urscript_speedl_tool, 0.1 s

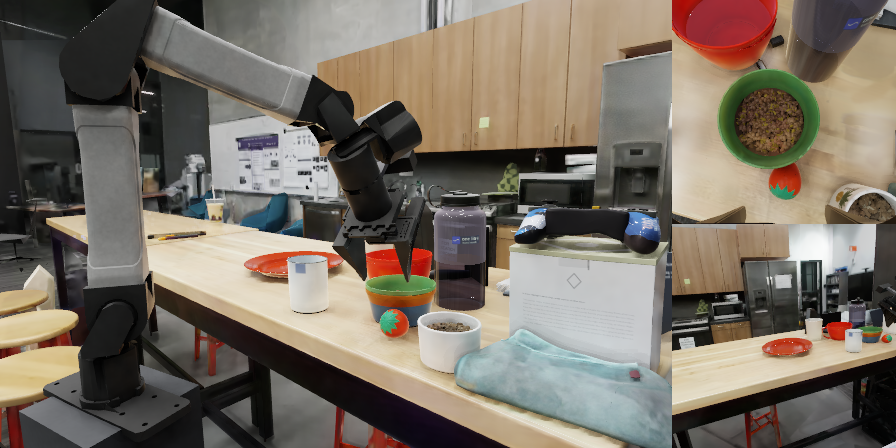R 66 159 614, 35 81 47, 86 -8 -50, 68. Camera 263, 0 13 99, 100 3 0

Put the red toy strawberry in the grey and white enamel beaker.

speedl(in_tool([-0.027, 0.028, 0.011, 0.05, 0.01, -0.14]), a=5)
rq_move(24)
